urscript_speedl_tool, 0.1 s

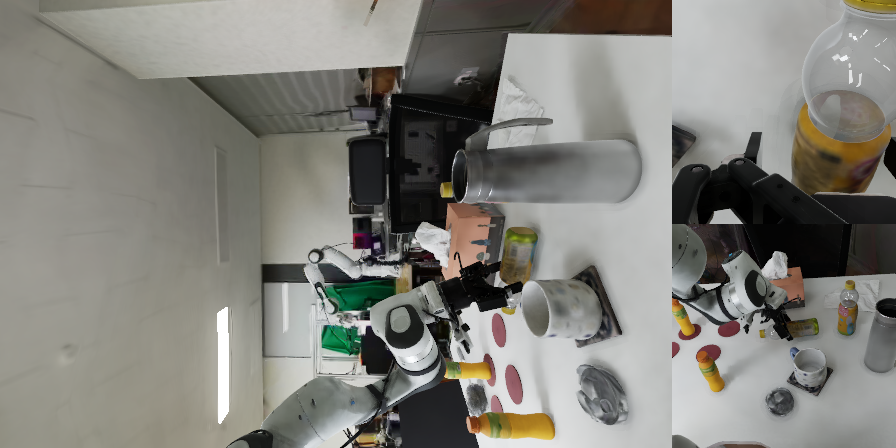R 777 350 -77, -24 92 -30, 80 1 -61, 84. Camera 386, 97 -7 -25, 7 100 0

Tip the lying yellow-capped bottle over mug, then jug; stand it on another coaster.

speedl(in_tool([-0.003, 0.004, -0.003, 0.00, 0.00, 0.00]), a=5)
rq_move(0)
